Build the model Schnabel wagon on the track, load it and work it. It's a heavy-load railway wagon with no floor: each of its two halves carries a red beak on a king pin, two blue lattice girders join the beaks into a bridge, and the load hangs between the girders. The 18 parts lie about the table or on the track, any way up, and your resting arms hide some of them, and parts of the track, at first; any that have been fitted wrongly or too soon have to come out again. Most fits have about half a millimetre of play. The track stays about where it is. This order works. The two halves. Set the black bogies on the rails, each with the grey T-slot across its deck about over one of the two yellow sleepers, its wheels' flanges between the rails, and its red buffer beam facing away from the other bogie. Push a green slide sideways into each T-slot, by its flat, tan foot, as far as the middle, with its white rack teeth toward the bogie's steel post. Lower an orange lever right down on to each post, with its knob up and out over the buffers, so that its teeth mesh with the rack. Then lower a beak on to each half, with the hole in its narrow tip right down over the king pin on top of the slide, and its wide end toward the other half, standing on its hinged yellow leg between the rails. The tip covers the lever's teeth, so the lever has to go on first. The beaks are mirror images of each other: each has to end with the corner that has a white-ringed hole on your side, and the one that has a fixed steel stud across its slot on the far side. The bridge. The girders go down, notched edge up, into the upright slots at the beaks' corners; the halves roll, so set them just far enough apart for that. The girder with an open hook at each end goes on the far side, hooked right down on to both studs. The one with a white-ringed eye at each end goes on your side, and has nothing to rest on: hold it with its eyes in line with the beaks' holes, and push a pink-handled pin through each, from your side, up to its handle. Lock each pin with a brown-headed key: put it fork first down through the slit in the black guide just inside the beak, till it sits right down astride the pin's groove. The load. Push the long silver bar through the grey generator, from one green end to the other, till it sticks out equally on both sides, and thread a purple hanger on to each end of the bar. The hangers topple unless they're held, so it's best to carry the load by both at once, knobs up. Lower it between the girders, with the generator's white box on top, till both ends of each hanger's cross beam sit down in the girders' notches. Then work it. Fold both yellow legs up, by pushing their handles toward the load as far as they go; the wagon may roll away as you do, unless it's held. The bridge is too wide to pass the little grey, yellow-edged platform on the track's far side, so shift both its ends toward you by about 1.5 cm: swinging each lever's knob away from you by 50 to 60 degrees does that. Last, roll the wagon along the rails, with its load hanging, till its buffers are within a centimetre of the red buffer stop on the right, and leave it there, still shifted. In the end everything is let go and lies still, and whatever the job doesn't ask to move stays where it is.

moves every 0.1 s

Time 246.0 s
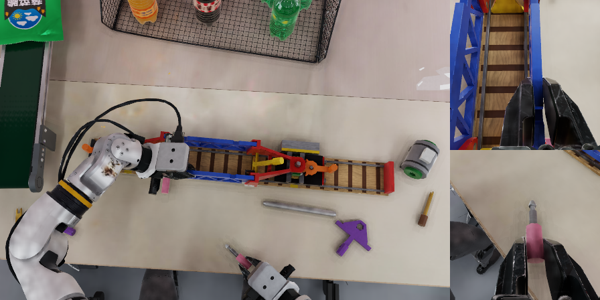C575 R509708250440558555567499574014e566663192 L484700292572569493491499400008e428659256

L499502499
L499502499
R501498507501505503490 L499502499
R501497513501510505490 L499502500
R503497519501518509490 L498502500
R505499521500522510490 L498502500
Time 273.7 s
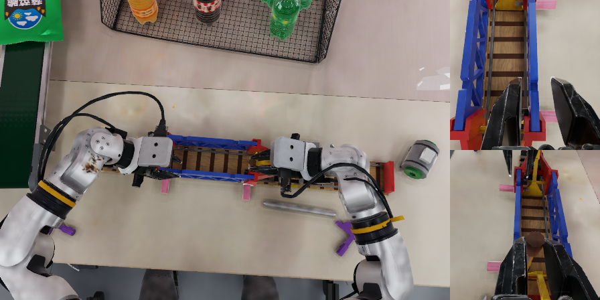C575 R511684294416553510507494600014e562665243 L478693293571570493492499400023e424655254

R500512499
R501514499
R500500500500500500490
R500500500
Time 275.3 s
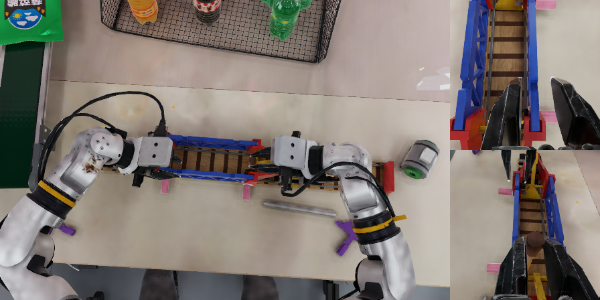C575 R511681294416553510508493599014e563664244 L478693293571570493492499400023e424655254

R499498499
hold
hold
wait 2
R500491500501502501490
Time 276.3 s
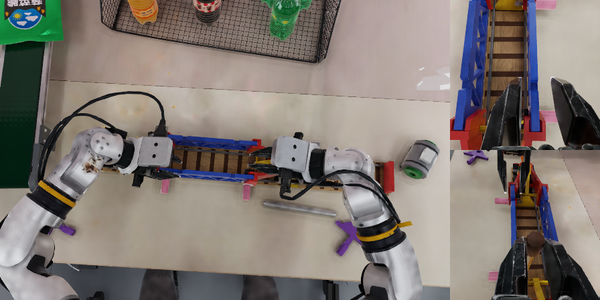C575 R510676294415551516514492599014e565663242 L478693293571570493492499400023e424655254

R499511500499506501490
R500508501
R500505501
R500502500
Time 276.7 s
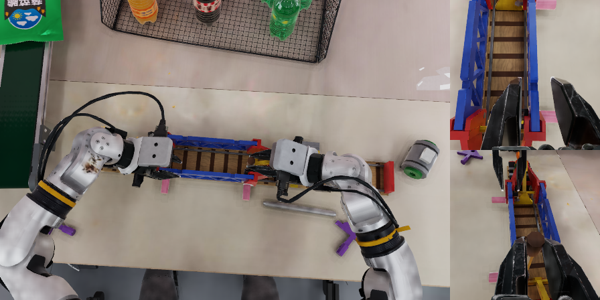C575 R510678294416550520519492598014e565664240 L478693293571570493492499400023e424655254

hold
R500502500
R500502500
R500502500
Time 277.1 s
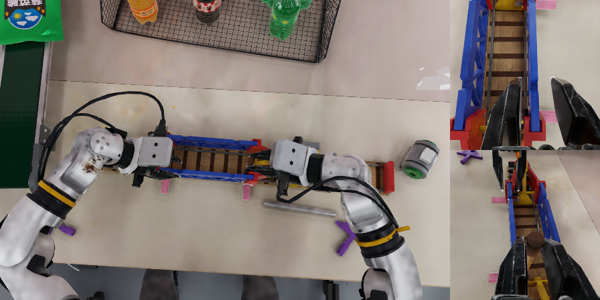C575 R510678294416550520519492598014e565664240 L478693293571570493492499400023e424655254

hold
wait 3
R501501500
R501502499500500499490
hold
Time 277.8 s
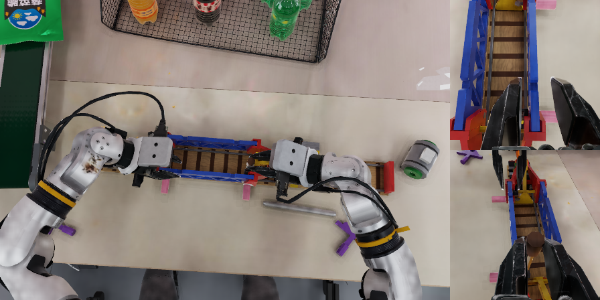C575 R510679293416550520519493598014e565664240 L478693293571570493492499400023e424655254

hold
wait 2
R501502500
R500504500
R500505500
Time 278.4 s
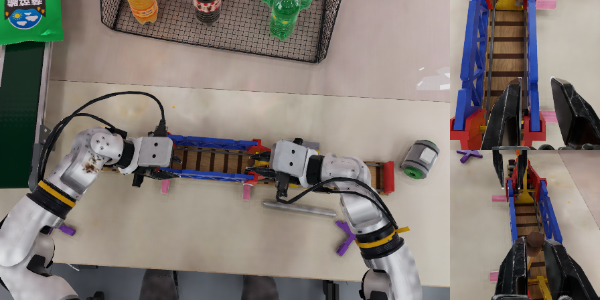C575 R510680293416550520519493598014e565664240 L478693293571570493492499400023e424655254

R500506500
R500506500
R500506501
R500506501
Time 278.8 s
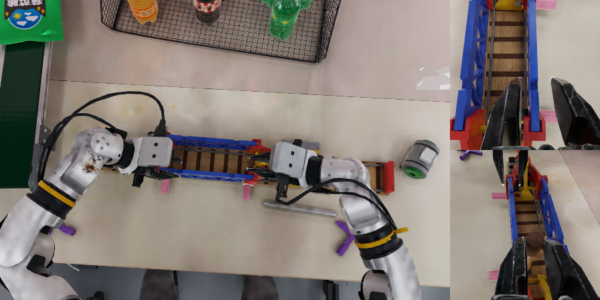C575 R510681293416551520519492598014e565665239 L478693293571570493492499400023e424655254

R500506500
R500506500
R499506500
R499506501
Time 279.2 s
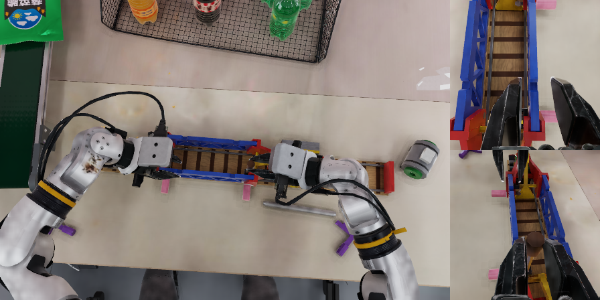C575 R510683293416551520519492598014e565666239 L478693293571570493492499400023e424655254

R500507501
R500508501
R500509500
R499508500
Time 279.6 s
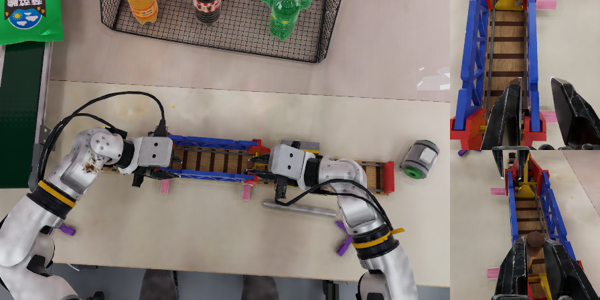C575 R510685293416550520519492598014e564667239 L478693293571570493492499400023e424655254

R500510500
R501512501
R500500500500500500490
R500500500500500500490
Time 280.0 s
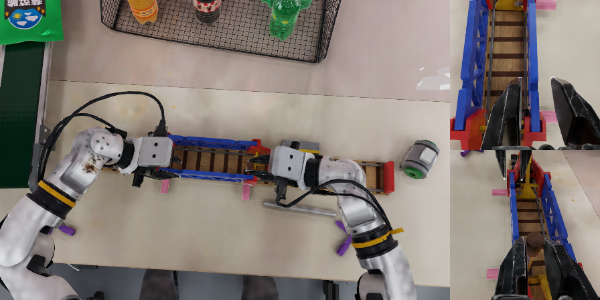C575 R510685293415549519517491598014e564667239 L478693293571570493492499400023e424655254

hold
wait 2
R500497500
R500493500
R500490500
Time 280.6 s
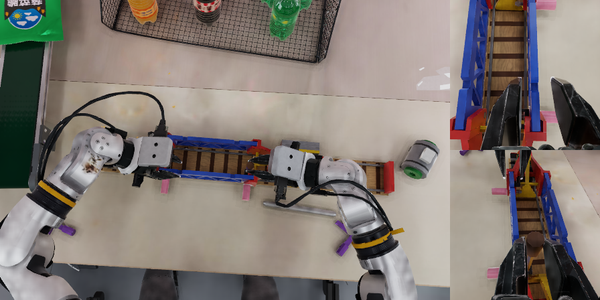C575 R510684293416550520518491598014e564667239 L478693293571570493492499400023e424655254

R500487500
R499489500
R498493500
R498495499
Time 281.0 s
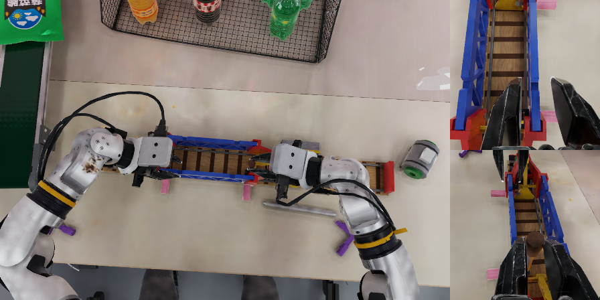C575 R510682293416550520518491598014e565666239 L478693293571570493492499400023e424655254

R498496499
R498496499
R498496499
R499497500
R499498500
hold
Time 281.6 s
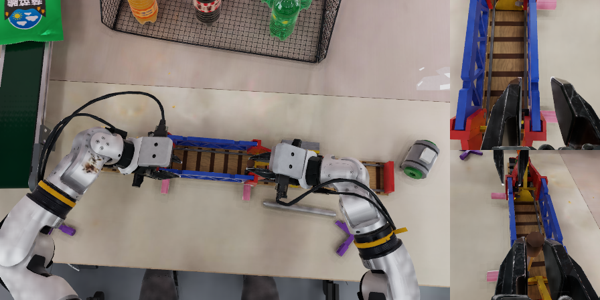C575 R510682293416550520518491598014e565666239 L478693293571570493492499400023e424655254

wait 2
L507499502500500497500
L514498504500499495500
L524496507500498491500
L529494509500497489500
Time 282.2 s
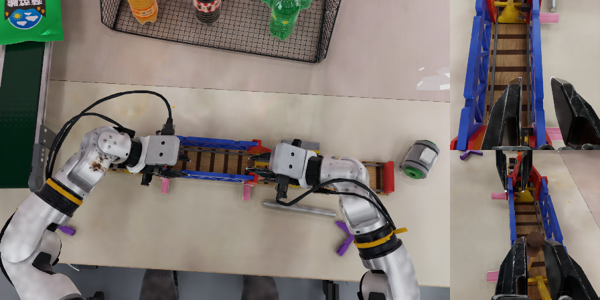C575 R510682293415549520518491598014e565666239 L484693294575566494492499400023e427657256

L527494508500497490500
L522495508500497491500
L516496506500498493500
L513497505500498494500
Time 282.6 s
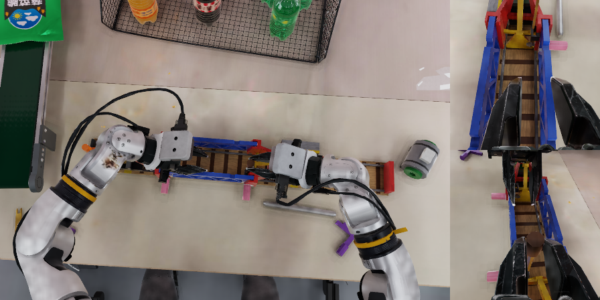C575 R510682293415549520518491598014e565666239 L491692296581558495494500400023e430659258

L507497503500499497500
L504498501
L502498501
L502498500
L502498500
L502497500
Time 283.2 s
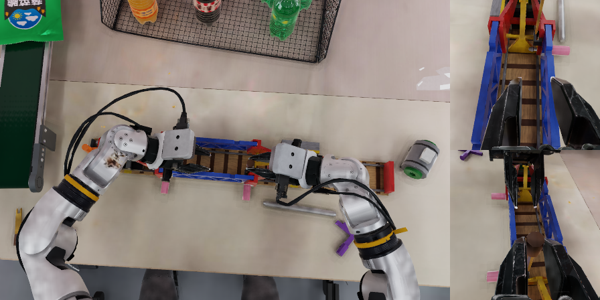C575 R510681293415549520518491598014e565666239 L492692296582557496495499400023e431660258

L502498500
L501498500
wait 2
R501500500499498500490
R501501500499496501490
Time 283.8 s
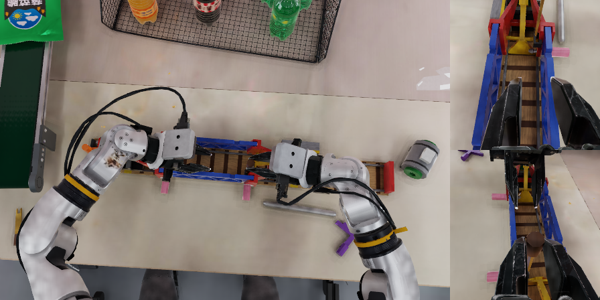C575 R510681293415549520517491598014e565666239 L493691296582556496495499400023e431660258

R501503500498495501490
R502505500498495501490
R502505500498495500490
R502505500498495500490
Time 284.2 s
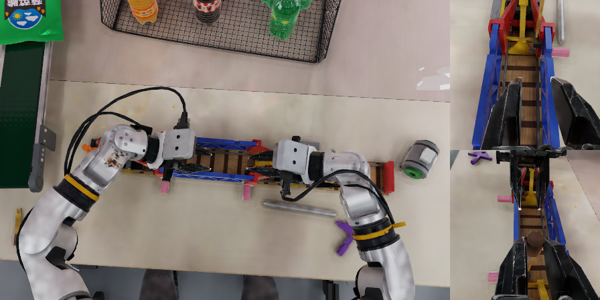C575 R510681293413547513512493599014e563666241 L493691296582556496495500400023e431660258

R502504499499497499490
R502503500
R501502499
R501502499
R501502500
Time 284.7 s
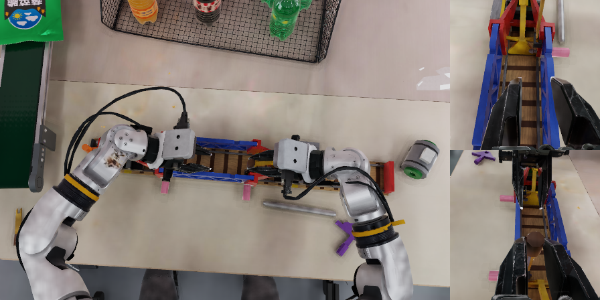C575 R510682293412547511509494599014e563666242 L493691296582556496495500400023e431660258

R501502500
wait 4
R500501499
R500502499
hold
R500502499
R500501499
R500501498
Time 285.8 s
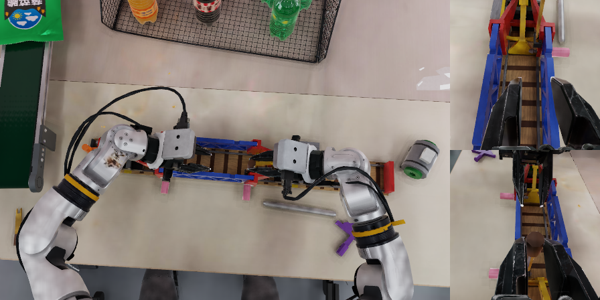C575 R510682293413548511509494599014e563666242 L493691296582556496495500400023e431660258

hold
hold
hold
R500501501
R500503501500499500490
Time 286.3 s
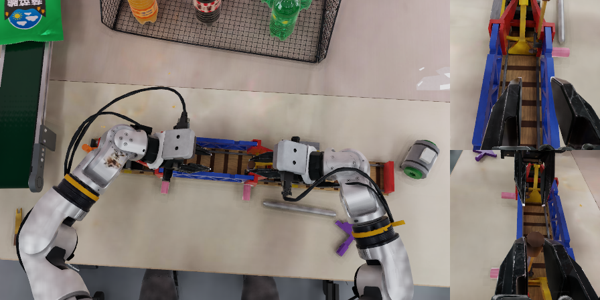C575 R510683293413548510508494599014e563666242 L493691296582556496495500400023e431660258

R500504501
R500505501
R500505500
R499505500
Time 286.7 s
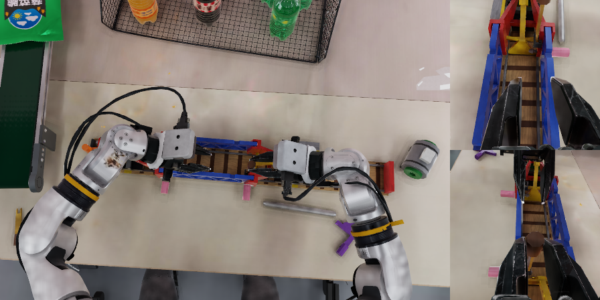C575 R511684293413548510508494599014e563667242 L493691296582556496495500400023e431660258

R499507500
R500509501
R500509501
R500509501
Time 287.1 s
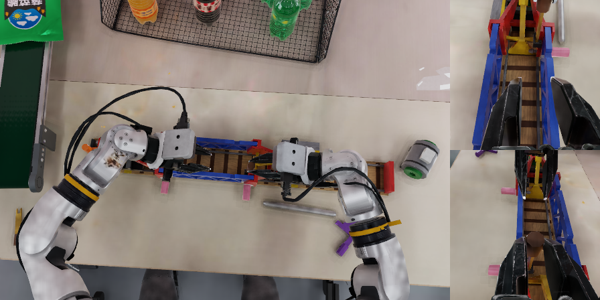C575 R511686293413548509507494600014e562668242 L493691296582556496495500400023e431660258

R500509500
R500508500
R500508500
R499509501
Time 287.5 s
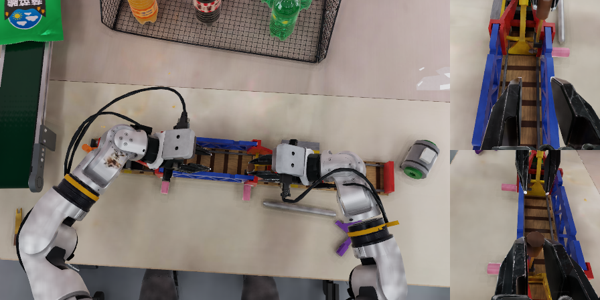C575 R511689293413548509507494600014e562669241 L493691296582556496495500400023e431660258

R500509501
R500509501
R500509501
R499509501
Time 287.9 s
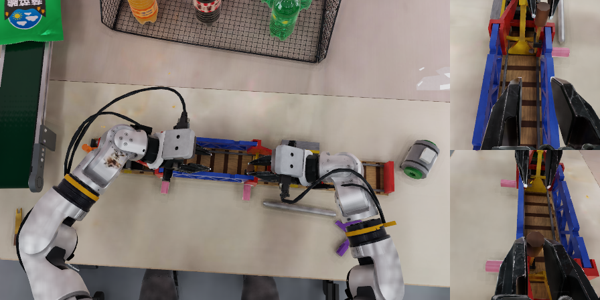C575 R511691293413548509507494600014e561670241 L493691296582556496495500400023e431660258

R499509501
R500509500e500499501
R500508500e501498501
R499505500
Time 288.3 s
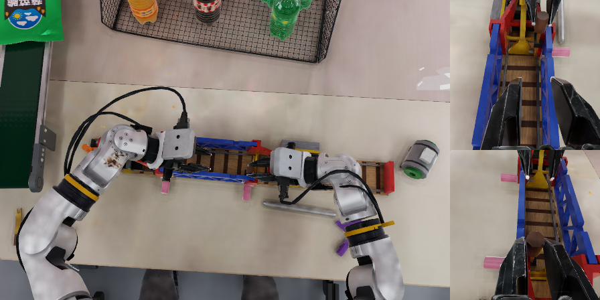C575 R511694293413548509507493600014e561670241 L493691296582556496495500400023e431660258

R500503501
R500503501
R500503501
R500503501
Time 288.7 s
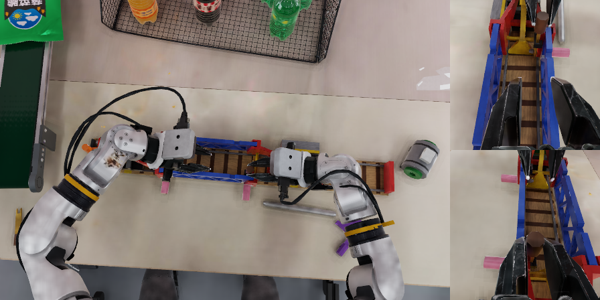C575 R510694293413548509506493600014e561670242 L493691296582556496495500400023e431660258

R500503501
R500502501
R500503501
R500503501498501500514
R500503501498501500513
R500502501499501500510
R499498500
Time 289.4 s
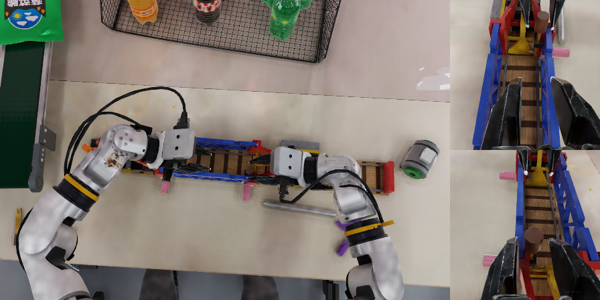C575 R511695293413548509508495600025e561670242 L493691296582556496495500400023e431660258

R499498500
R499498500
R507493499
R515488498
R520483498
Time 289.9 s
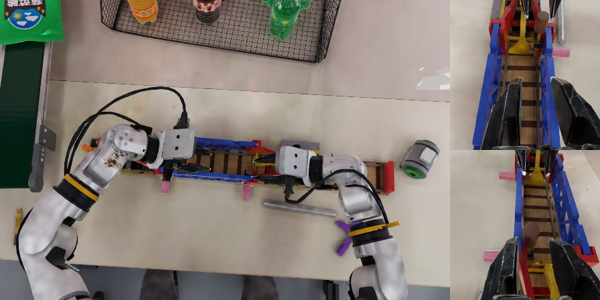C575 R513693293413549510508494600025e562669241 L493691296582556496495500400023e431660258

R520482498
R513488498
R506494499
R502498500
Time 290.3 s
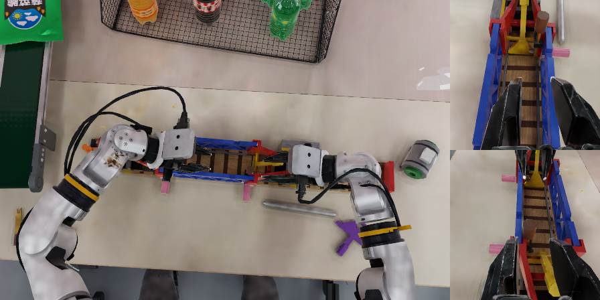C575 R517689293413548510508494600025e564667240 L493691296582556496495500400023e431660258

R502499500
R502500500
R502500500
R502500500
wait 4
L495492504503499502507
L490483507505497503507
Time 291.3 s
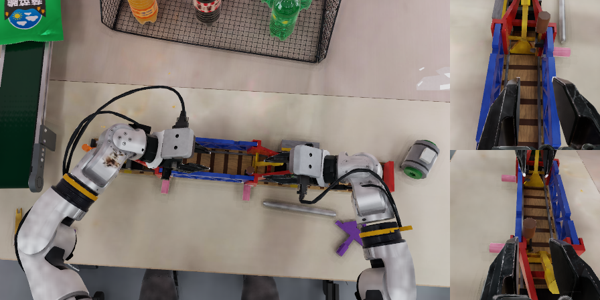C575 R518689293413548510508494600025e564666240 L491690297582558498496501400028e430658258

L477481516511493509500
L468485521515491512500
L453491527521490518500
L444495529525490522500
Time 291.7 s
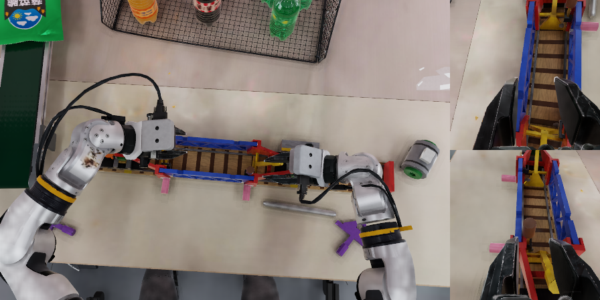C575 R518689293413548510508494600025e564666240 L478684305571568519506521402029e424652255

L438495527527492525500
L437495523527494526500
L437493518526498527500
L438493513525500528500
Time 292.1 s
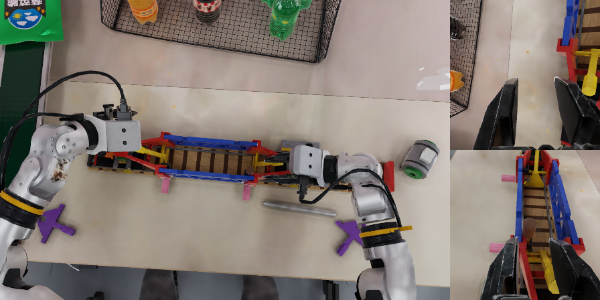C575 R518689293413548510508494600025e564666240 L455681314547574548501553415029e418646248

L440492506523504530500
L440491501522507531500
L447493493519512531500
L451495487516515531500
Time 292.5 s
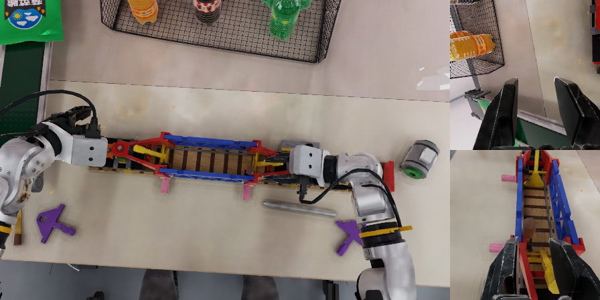C575 R518689293413548510508494600025e564666240 L435677314526571565472570434029e413641238

L456498478511519531500
L459502473507521531500
L462509464501523530500
L464515457496525529500
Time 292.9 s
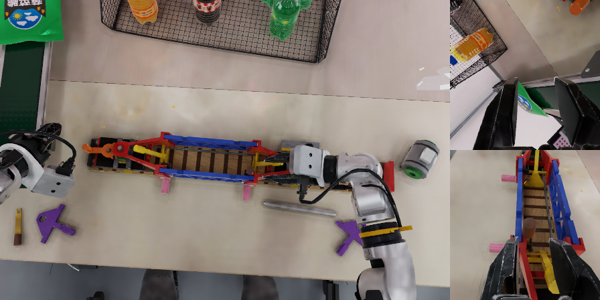C575 R518689293413548510508494600025e564666240 L421675305518572568433559455029e412635229

L464522448490525527500
L463527441485524525500
L462530435480521522500
L462531433477518520500
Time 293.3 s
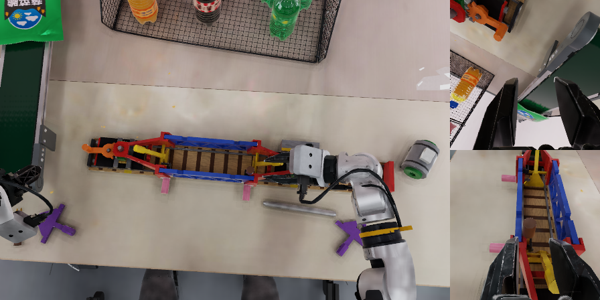C575 R518689293413548510508494600025e564666240 L410682286514584552409532473029e412630222

L462531433475514518500
L461531432474512517500
L466532438476509513500
L469532445478507511500
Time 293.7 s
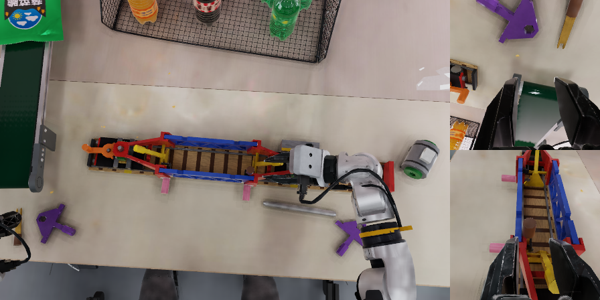C575 R518689293413548510508494600025e564666240 L400691266505596528402510482029e413628219

L476533460484504508500
L480533470488501507500
L487528480492500505500
L489523485494499504500
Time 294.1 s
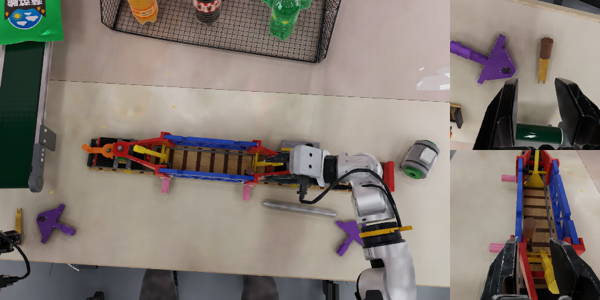C575 R518689293413548510508494600025e564666240 L396700260501598518401504486029e413629220

L491514488496499503500
L491508489496498502500
L491504489497497502500
L491503489496497502500
